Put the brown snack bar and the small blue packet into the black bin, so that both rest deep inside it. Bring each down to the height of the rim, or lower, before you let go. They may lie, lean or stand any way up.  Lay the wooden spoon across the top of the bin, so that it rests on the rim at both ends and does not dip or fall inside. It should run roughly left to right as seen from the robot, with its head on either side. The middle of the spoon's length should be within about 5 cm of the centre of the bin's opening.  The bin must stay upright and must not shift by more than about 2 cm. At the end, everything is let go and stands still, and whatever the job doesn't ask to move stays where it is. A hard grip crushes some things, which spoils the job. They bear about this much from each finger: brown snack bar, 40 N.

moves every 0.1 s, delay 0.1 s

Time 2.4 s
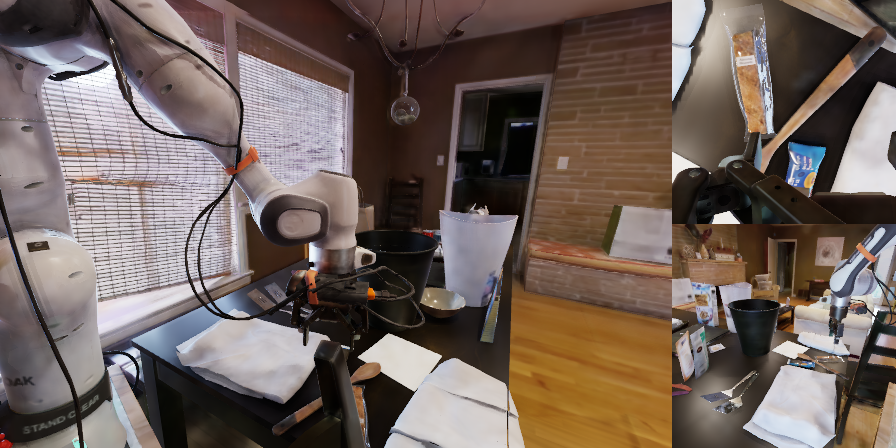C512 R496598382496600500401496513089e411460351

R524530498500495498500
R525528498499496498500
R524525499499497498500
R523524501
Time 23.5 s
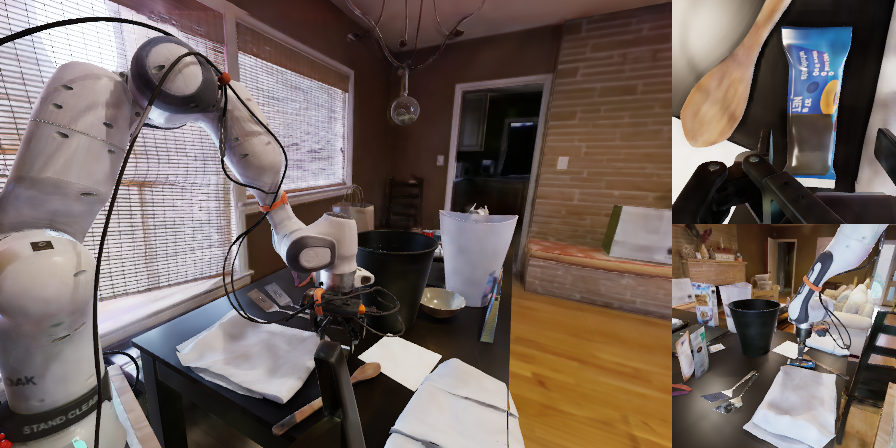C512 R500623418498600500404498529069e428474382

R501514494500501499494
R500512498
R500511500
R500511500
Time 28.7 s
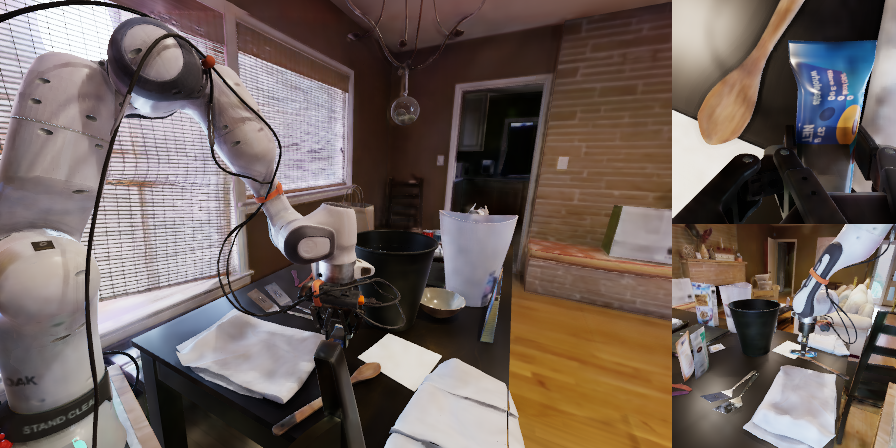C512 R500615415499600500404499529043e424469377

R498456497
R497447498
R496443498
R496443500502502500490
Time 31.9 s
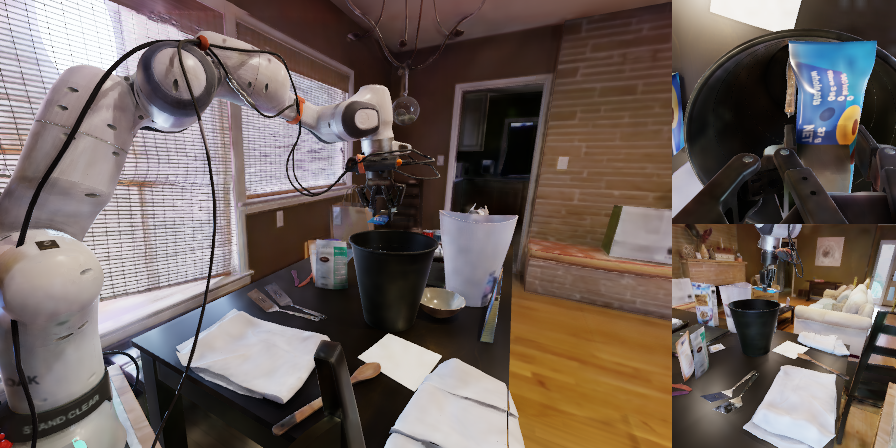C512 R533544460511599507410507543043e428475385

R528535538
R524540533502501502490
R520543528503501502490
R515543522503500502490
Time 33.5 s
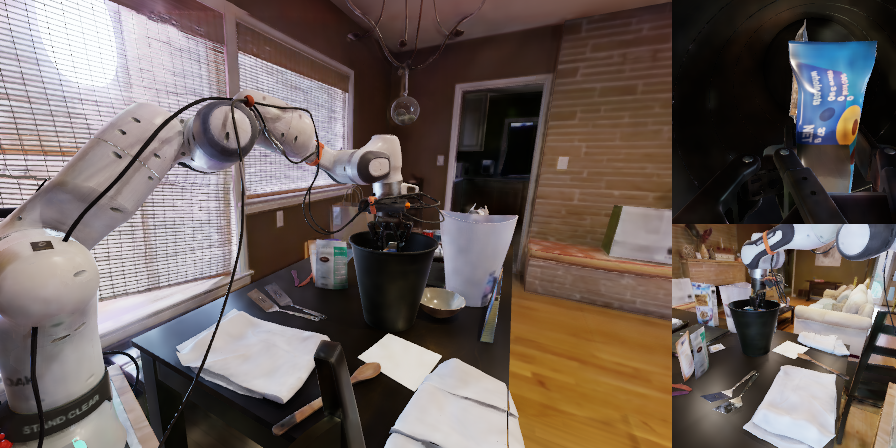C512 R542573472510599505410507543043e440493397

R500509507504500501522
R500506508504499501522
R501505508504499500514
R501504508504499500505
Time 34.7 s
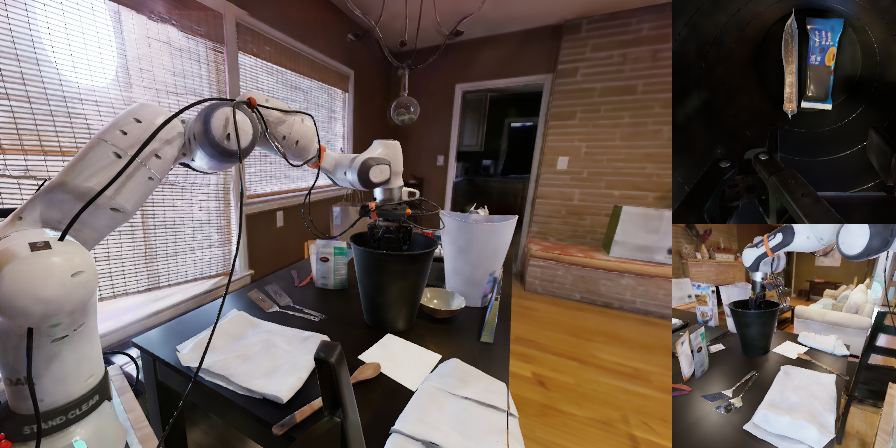C512 R542576474509599509410504543065e440493397

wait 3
R498492496
R496484491
R491473484
R487463476
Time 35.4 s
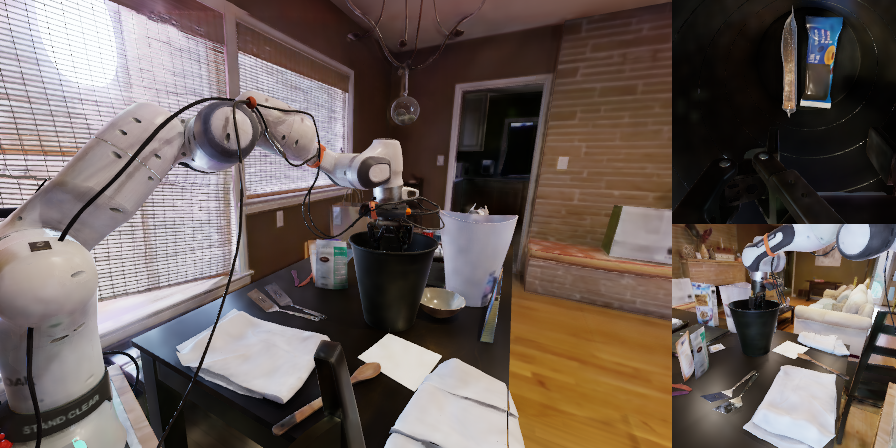C512 R542575474510599510410505543065e440492396

R482459467499501501500
R477458461498502501500
R472462456497503502500
R468466453495504503500
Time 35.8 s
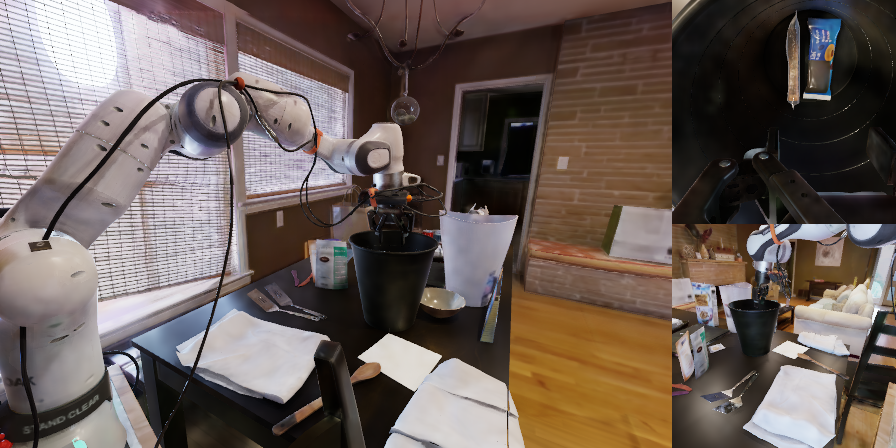C512 R542564469511599512410504544065e436485392

R465474449495505504500
R464479447495506504500
R462489445495507504500
R461496444495509504500
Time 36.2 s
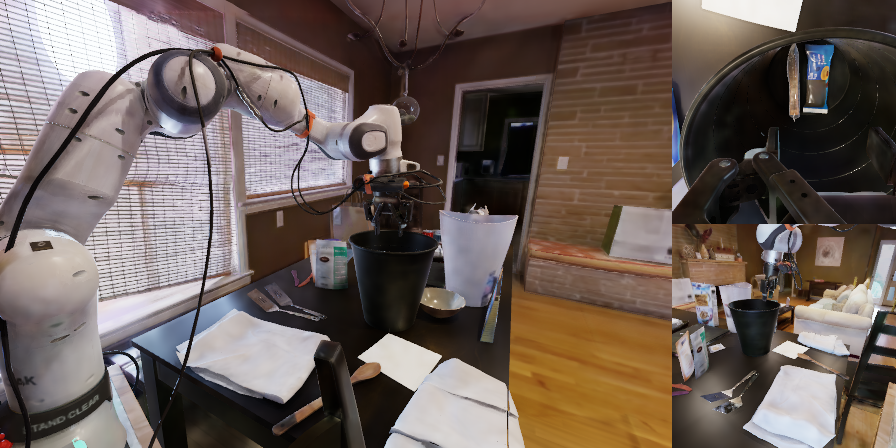C512 R537556458510599511412503547065e431476385

R461505446495509504500
R463512448496510503500
R466519451496510502506
R468524454497510502506
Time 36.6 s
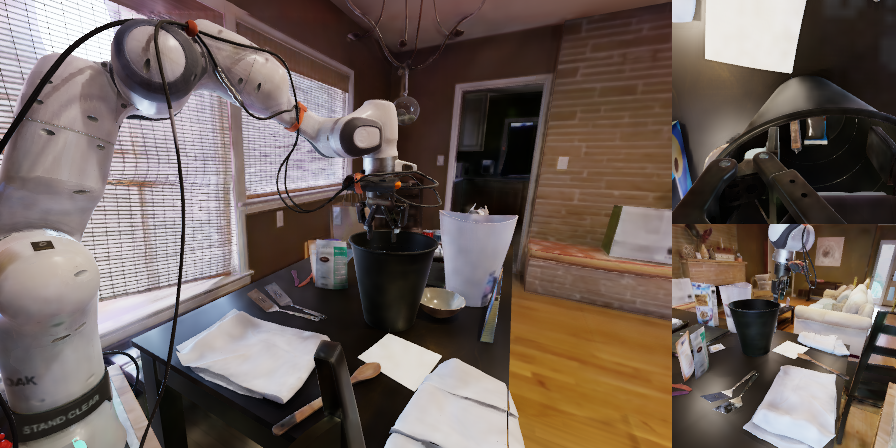C512 R529557444506600508415501552066e425470377

R469528457497509501508
R471529459497509501500
R472531461497509501505
R474532463497509501500
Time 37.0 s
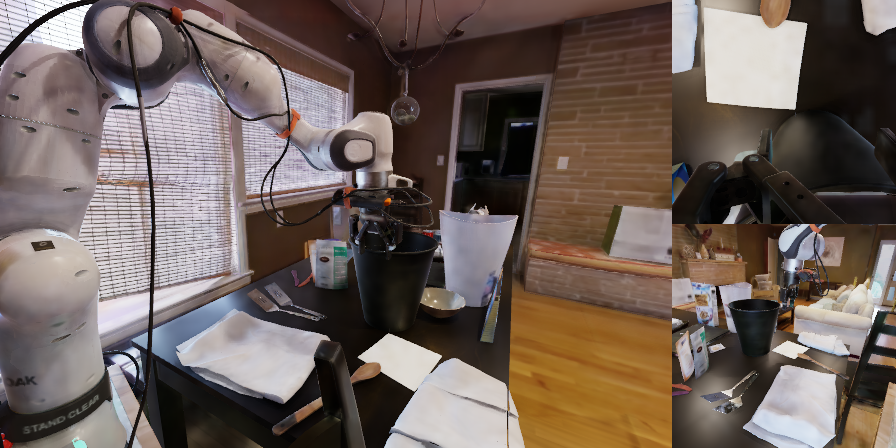C512 R524566433504600506419500558075e421466372

R475533464498510501500
R476533465498510501500
R477534466498510501505
R478534468498509501505
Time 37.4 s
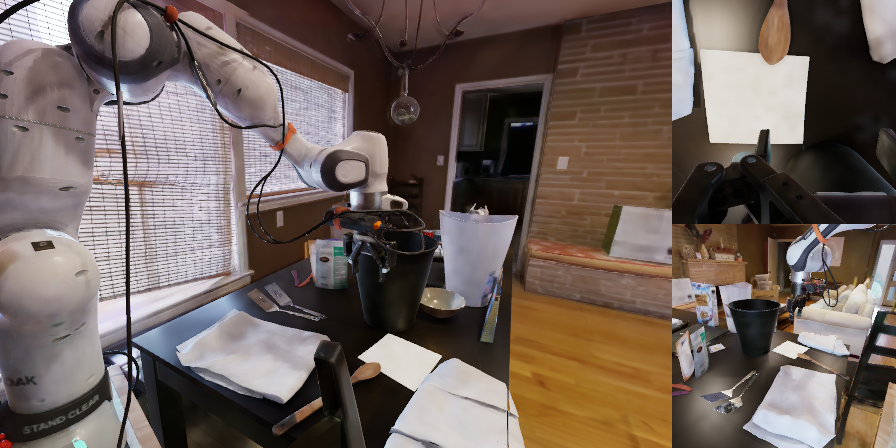C512 R519577424502600504423499564077e420465370

R479534469498509501507
R479534470498509501500
R481535470498509501505
R482536471498509501500
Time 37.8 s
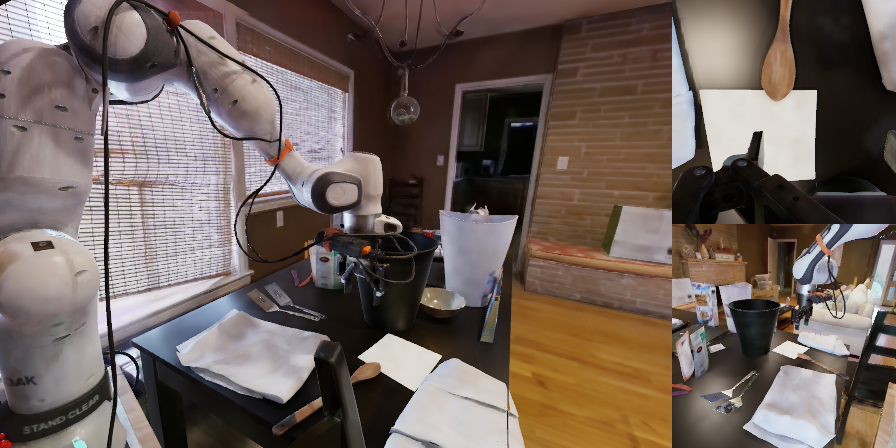C512 R514589416501600502428499569085e420465369

R483538472499508501500
R484540473499507501500
R485541474499506501500
R485542474499505501500
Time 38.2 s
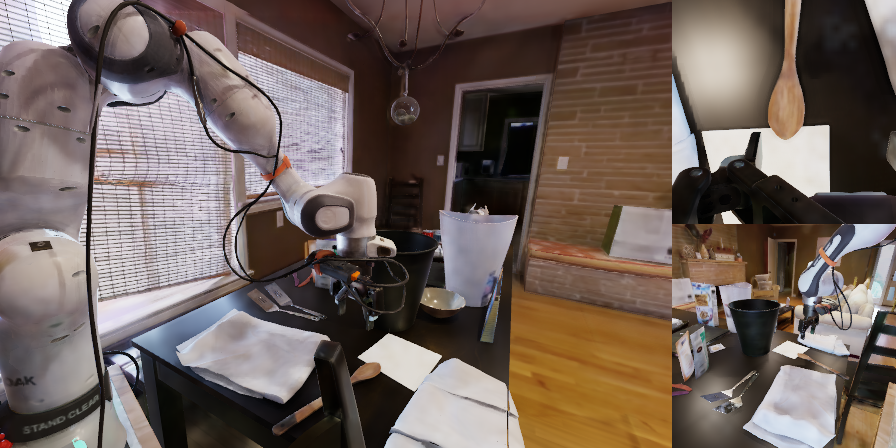C512 R510600409500600501432499573088e422466370

R486539476500503501500
R488535478
R490529482
R493519488
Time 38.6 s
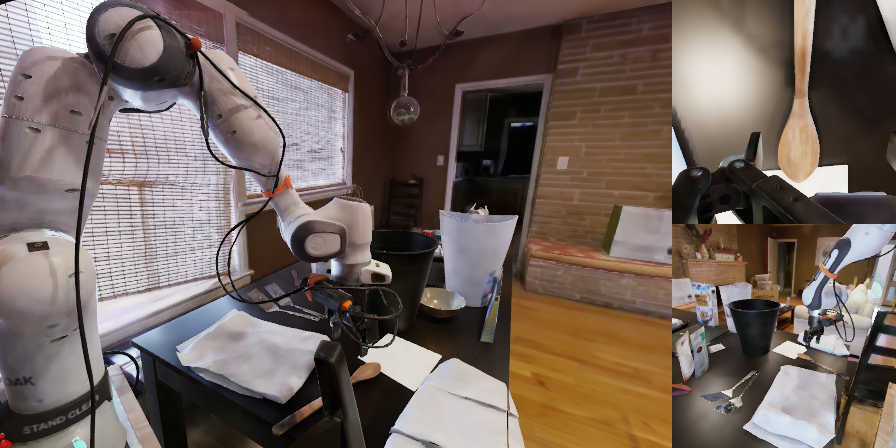C512 R507611402499600500434499575088e425468372

R493515491
R494512493
R494512493
R494511492
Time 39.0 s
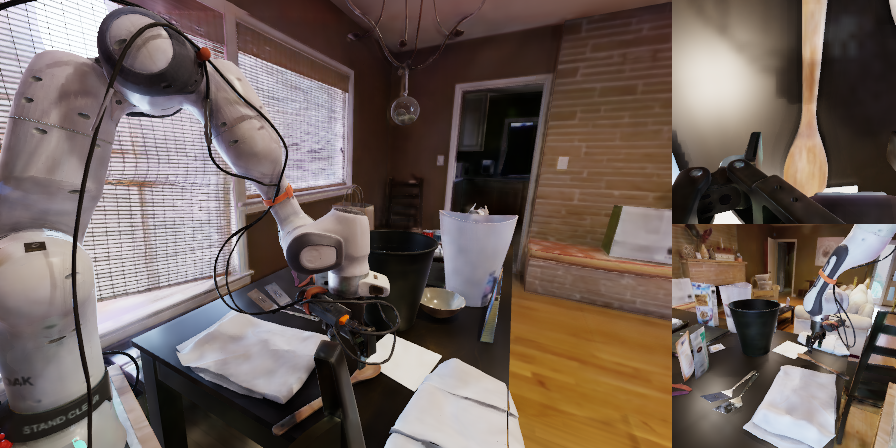C512 R505616399499600500434499575088e427469374

R494510492
R494510493
R494509494
R494509494
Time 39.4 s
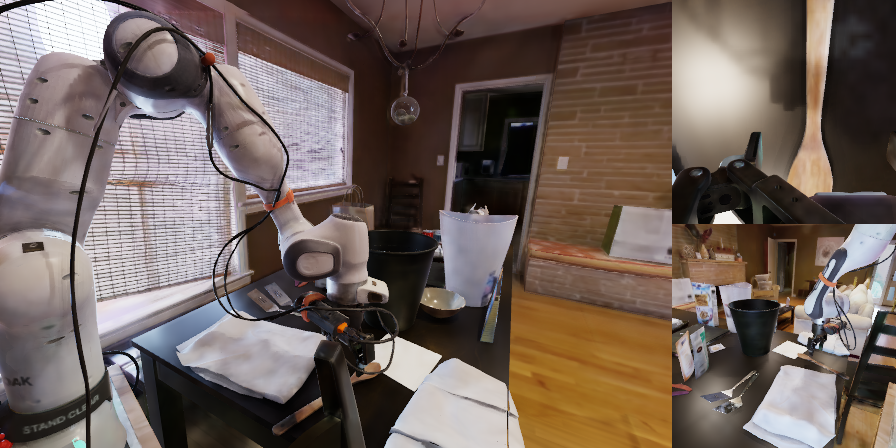C512 R505619398499600500434499575088e428470374

R495507495
R496505496
R497502497
R497501498
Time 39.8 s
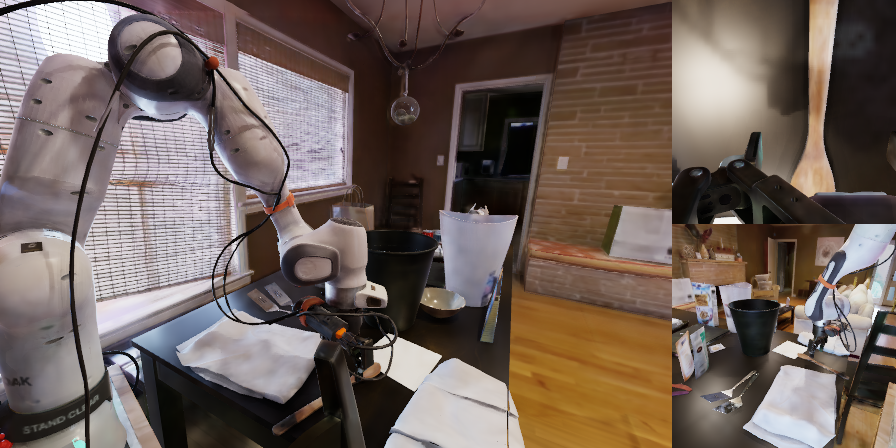C512 R504621397499600500434499575088e429471375

R497501498
R497501498
R497500498
R498500498
hold
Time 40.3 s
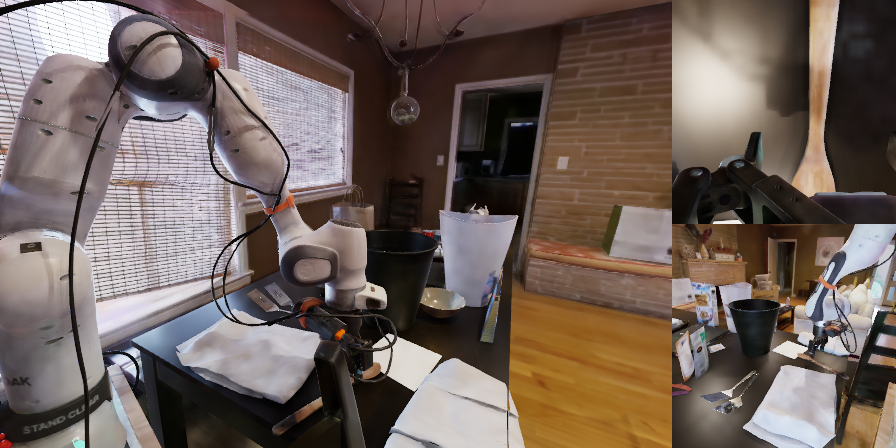C512 R504622396499600500434499575088e429471375

hold
hold
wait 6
R499507501500500500460
R499513501500500500460
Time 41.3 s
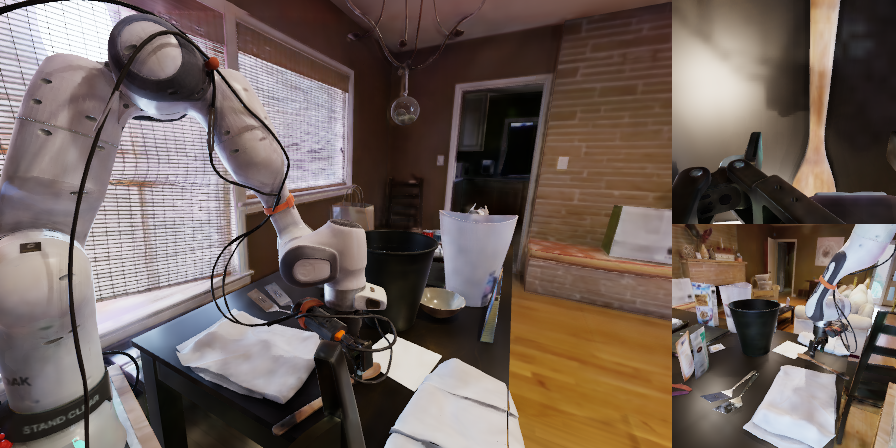C512 R504622396499600500434499575088e429471375

R500516501500500500460
R501520499499500500466
R503521498499500500476
R503520498498500500486
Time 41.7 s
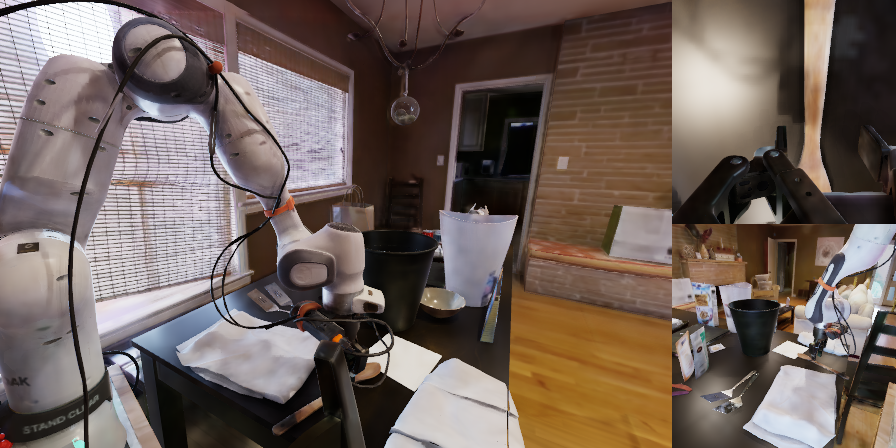C512 R503623397499600502435498576054e430471375

R504519499498500500495
R504517500
R505516501
R506516501
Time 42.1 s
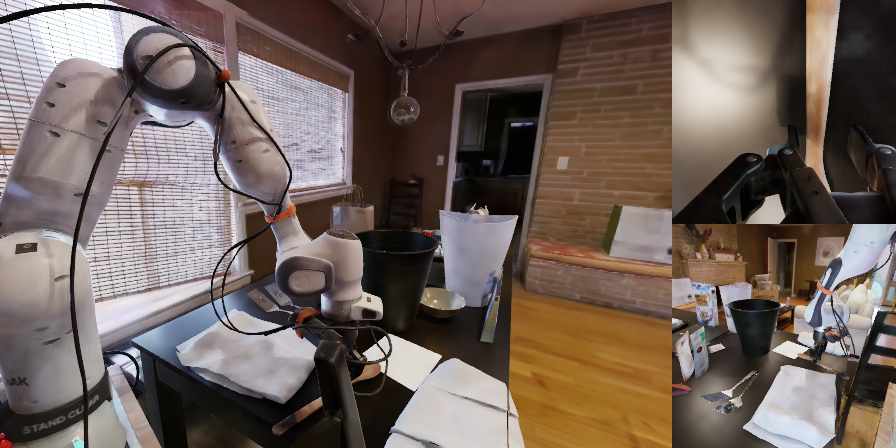C512 R502627396499600501435499576040e432473377

R507515500
R507512500
R507510500
R507508501
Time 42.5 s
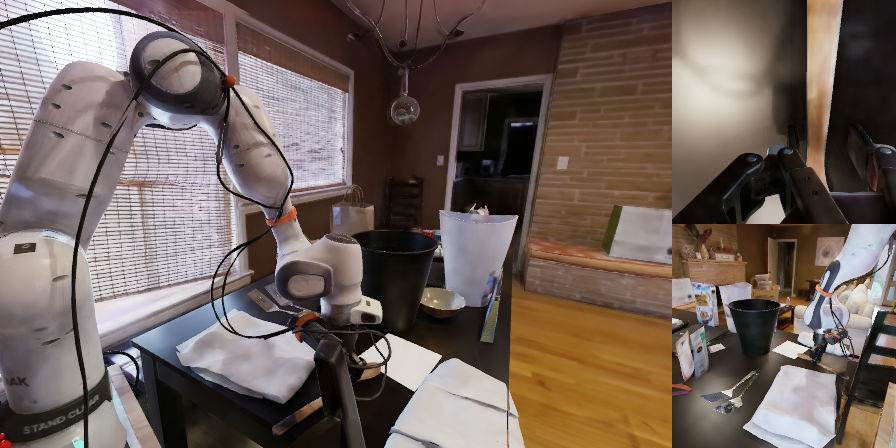C512 R502629396499600501435499576040e433474378

R507508502
R506508501
R505507501
R504506500
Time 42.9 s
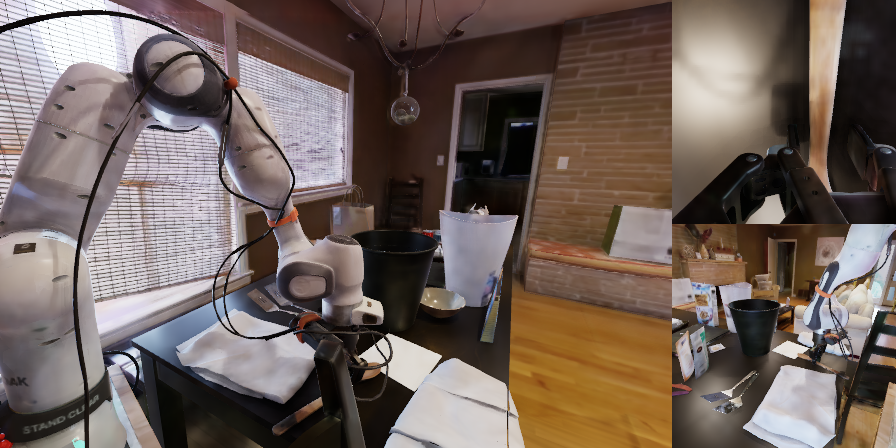C512 R502630396499600501435499576040e434475378

R503503500
hold
hold
R499501500
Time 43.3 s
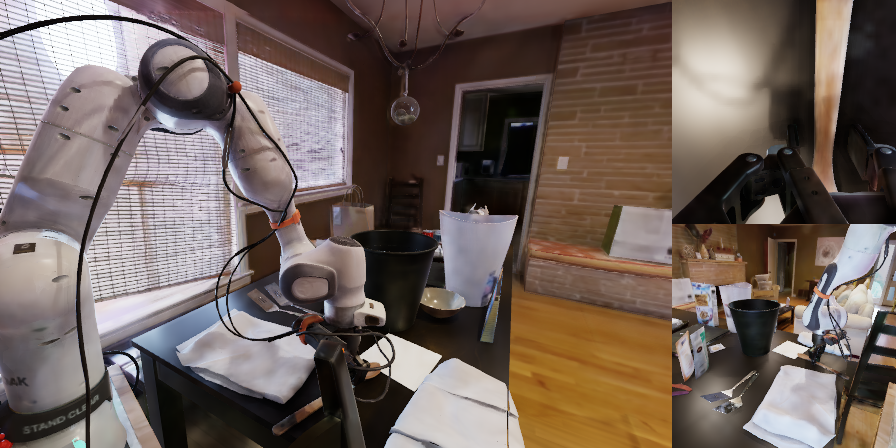C512 R504631396499600500435499576040e435476379

R498501500
R498501500
R498501500
R498501500
R498501500
R498501500
R498501500
R498501500500500500460
R498501500500500500460
R498501499500500500463
R498499496500500500473
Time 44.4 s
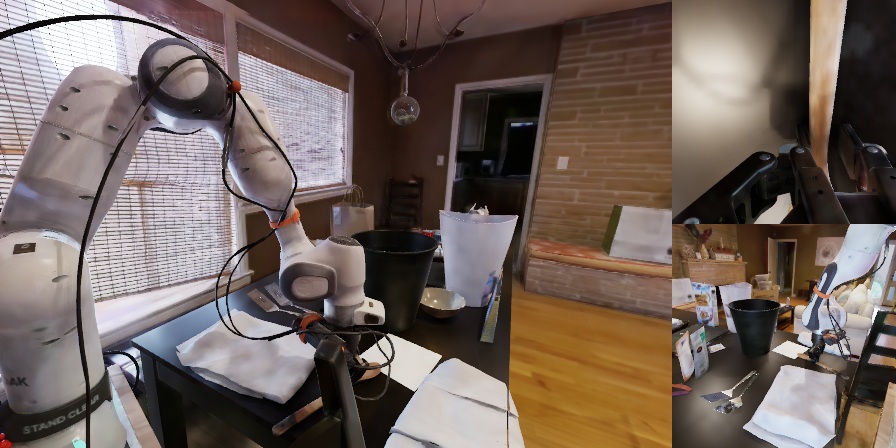C512 R503631397499600501434499575027e435476379

R498496495499500500482
R498496495499501500482
R498490495499500500482
R498484495
R498473495
R497462495
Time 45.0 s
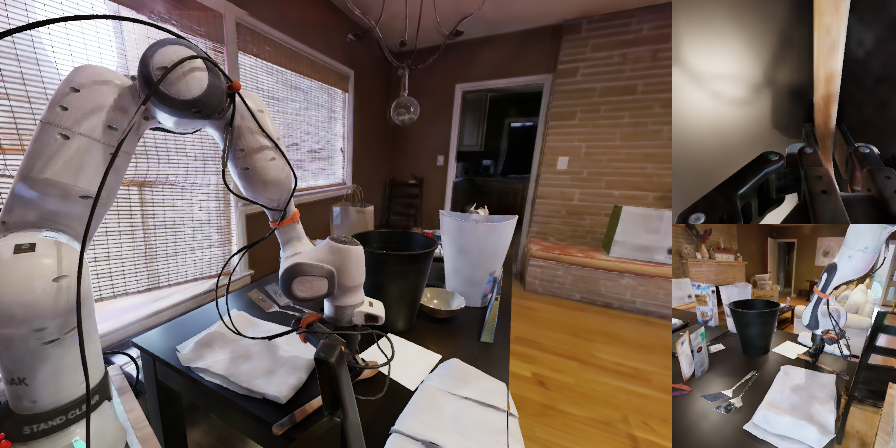C512 R504631397500600501434499575018e434475379

R496451498
R494443500
R492439500
R489439500
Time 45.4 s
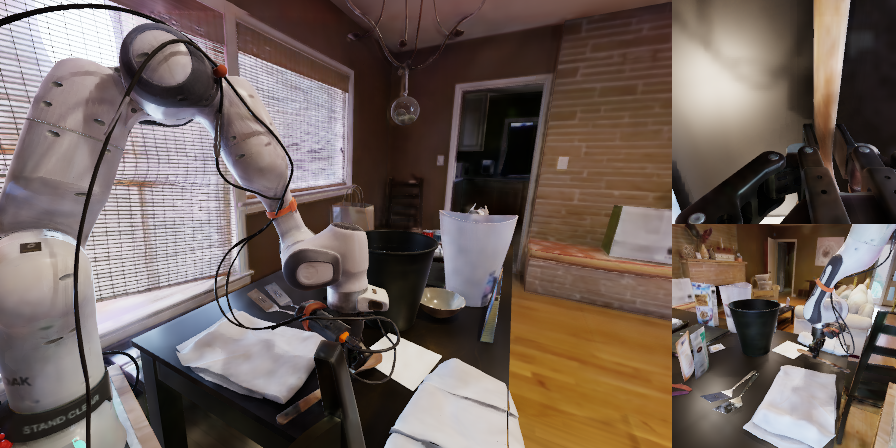C512 R506622397500600499433501574018e430472376

R488440499
R488441499
R489442500501500501490
R490443501501498501490
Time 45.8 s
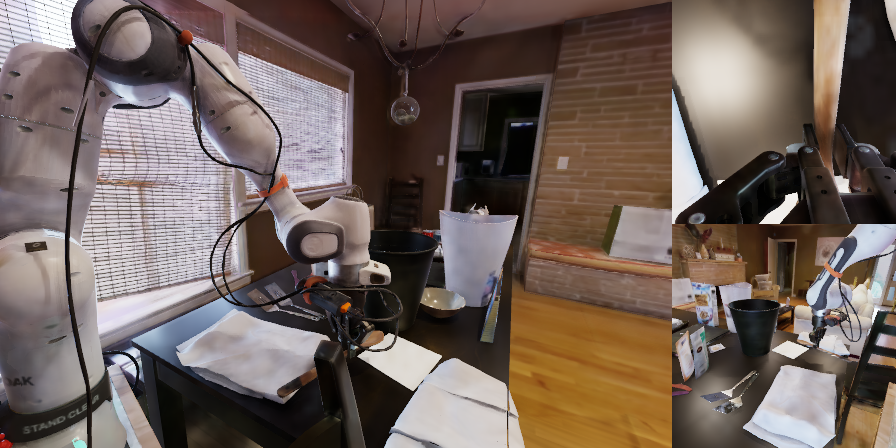C512 R506608398500600500433500574018e423466368

R491444502500494501490
R493444502500492501490
R495445504499488500490
R497445504499484500490
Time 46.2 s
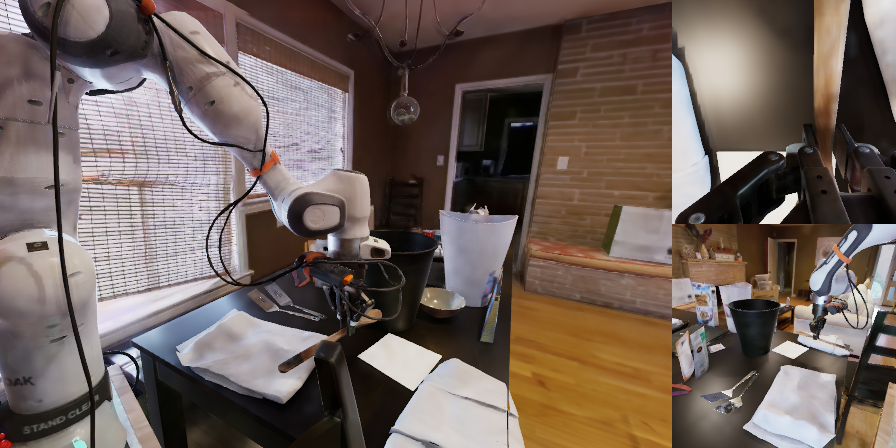C512 R505596400500600501429499570018e417462362

R498446505499479499490
R499447506499476499490
R500448508499475499490
R500449510499474499490
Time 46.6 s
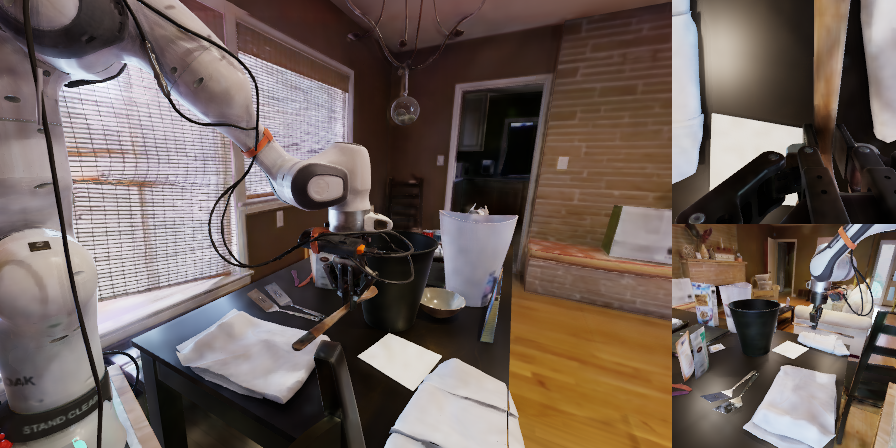C512 R507582404501600501416500554018e412460357

R502450512499473499490
R503452514499472499490
R505454516498472499490
R506456518498472499490
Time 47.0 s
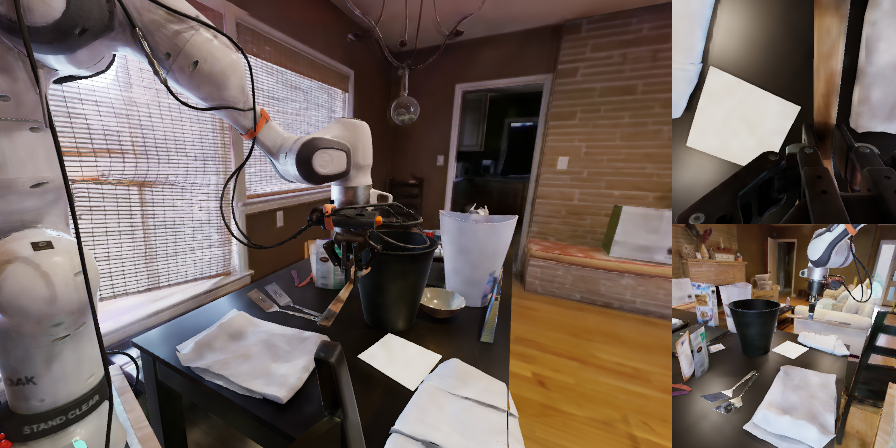C512 R509570410502600502404501529018e410459355

R507459521498473499490
R509461523498473499490
R511466526498473499490
R513470528498473500490
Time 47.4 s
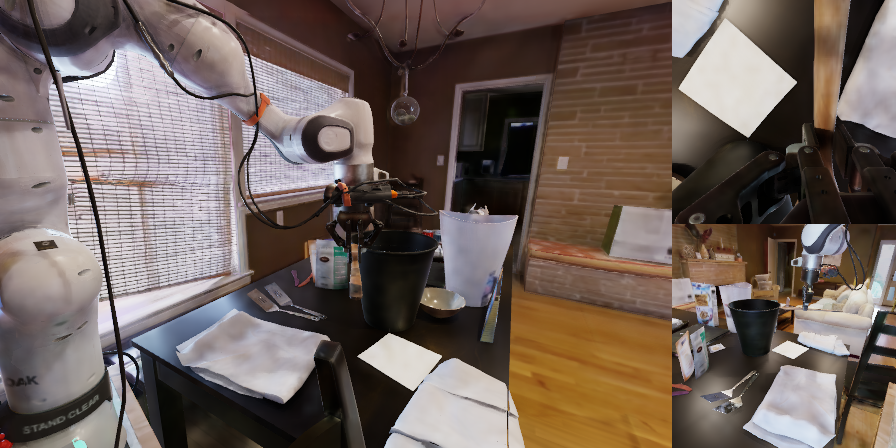C512 R511560418504600503400504501018e410460356

R515475531498473500490
R516478533498474500490
R518481535498474500490
R518483536499474500490
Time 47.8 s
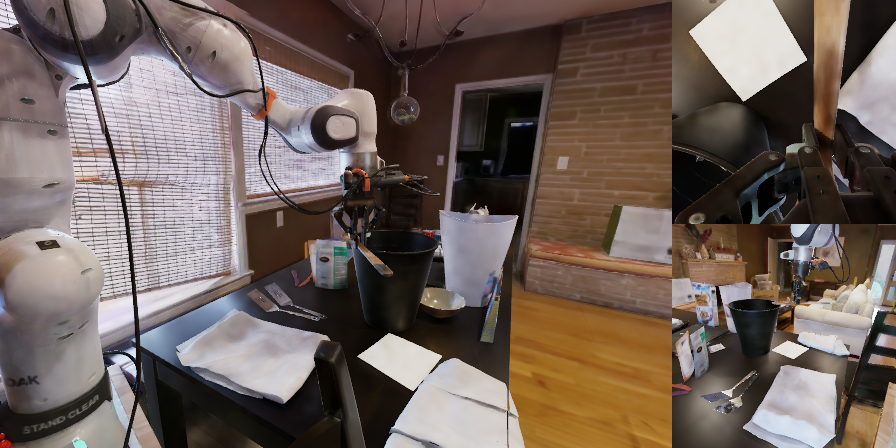C512 R514554428504600503404505474018e413461362

R518485536499474500490
R519487536499474499490
R519489536498476499490
R519490536498478500490
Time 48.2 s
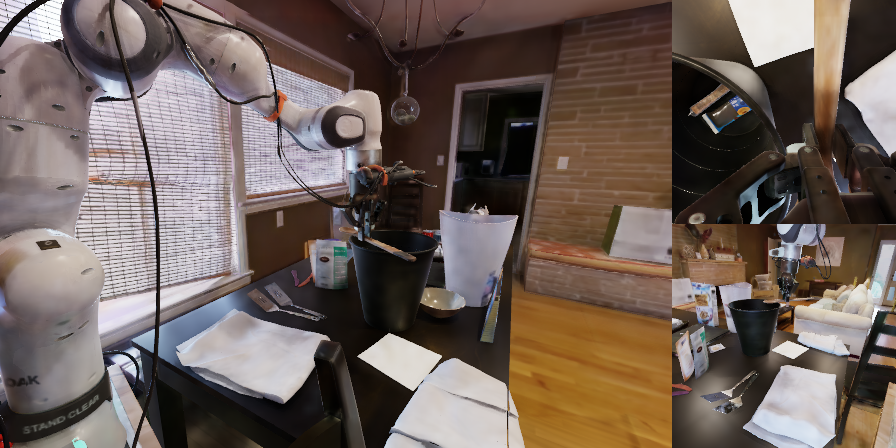C512 R519553440505600504414506449018e418464370

R519492537498481500490
R520493536499484500490
R521494536499488500490
R522495535499490500490
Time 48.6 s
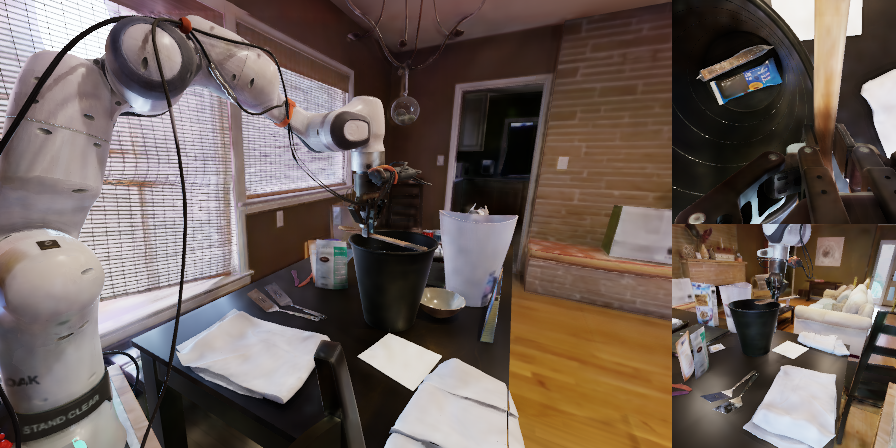C512 R522553451505600505425507434018e422469378

R523495534499494500490
R523496535499497500490
R523497535
R522497534
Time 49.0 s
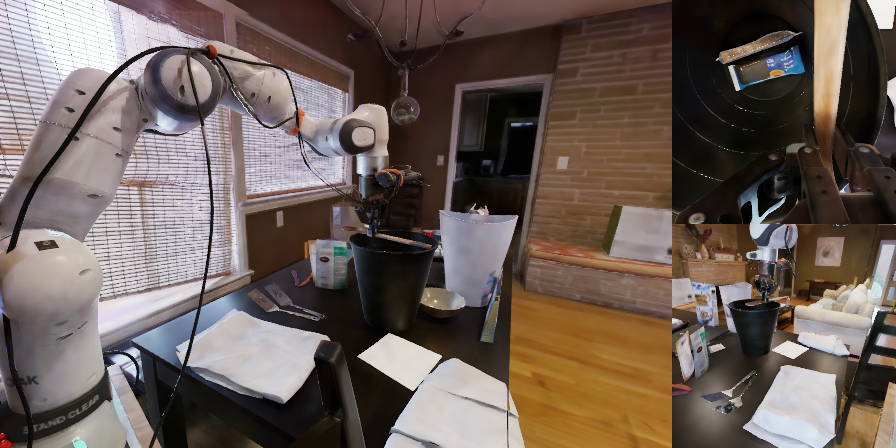C512 R527556464505600505431506428018e429477387

R518495524
R516494521
R514492518
R513490517
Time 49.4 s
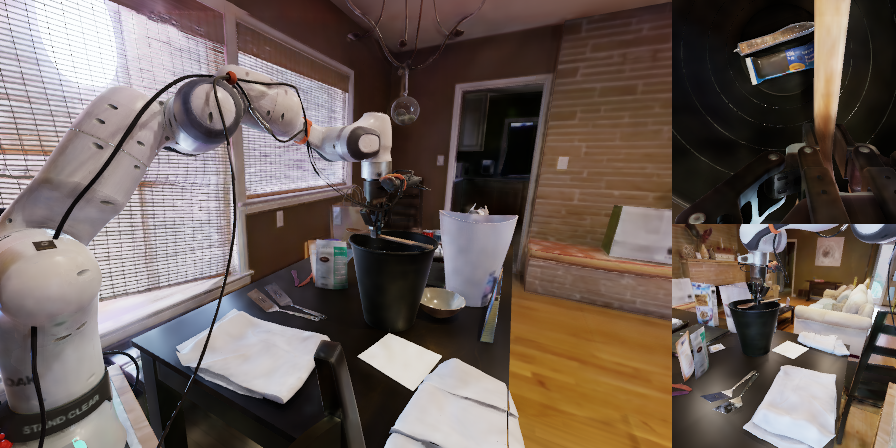C512 R531560473504600504433506426018e434485394

R512489515
R509488510
R507490505
R504492501500503500490
